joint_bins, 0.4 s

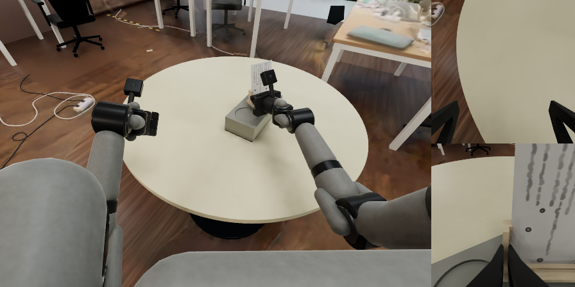R joints -15 4 -6 -84 4 22 -21, 728 -92 112, 85 43 -31, 46 -89 -1, 4. L joints 3 19 7 -134 7 78 -2, 568 287 136, 74 14 -65, 0 -98 -20, 89. Torso joints 578. Base. Camera 66 57 558, 69 -1 -72, -1 -100 1

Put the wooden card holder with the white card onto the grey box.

126 125 128 134 126 124 128 3 128 128 128 128 128 128 128 253 128 128 128 128
